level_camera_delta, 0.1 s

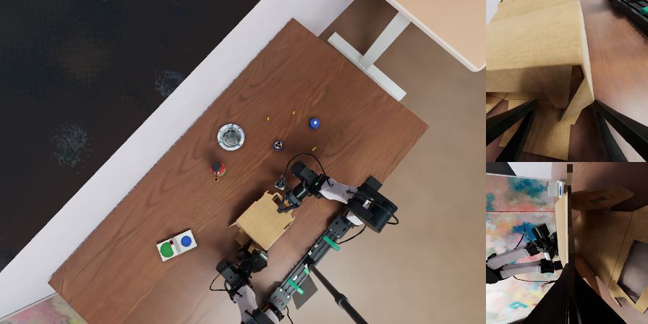R 140 1253 -23, -71 28 -64, 20 96 20, 3. L 52 1322 -179, 48 55 69, 73 18 -66, 77. Camera 1345, -1 99 13, 100 1 0

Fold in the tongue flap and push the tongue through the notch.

R500499499499500500497 L500496509503501499499
